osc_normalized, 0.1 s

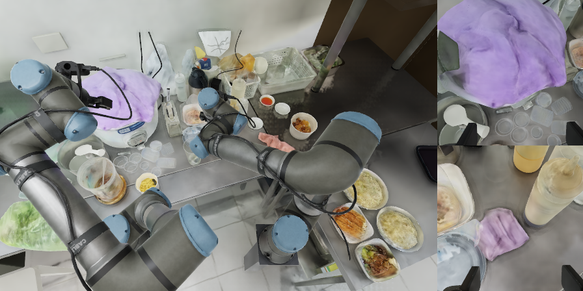R 510 -56 166, 36 -15 -92, -25 -97 6, 82. L 371 373 433, 49 2 -87, 2 -100 -2, 88. Camera -176 -35 1070, 53 -2 -85, 0 -100 2

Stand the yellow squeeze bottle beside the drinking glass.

[0.060, -0.077, -0.015, 0.011, -0.050, -0.060, -0.87, 0.000, 0.000, 0.000, 0.000, 0.000, 0.000, -1.00]
